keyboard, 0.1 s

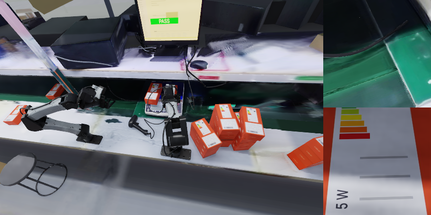R -1 749 712, 6 59 81, 100 0 -8, 87. L -434 660 645, 41 57 71, 87 -1 -49, 98. Camera 905, -8 77 63, 100 10 0

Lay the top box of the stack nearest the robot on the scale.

R> x41
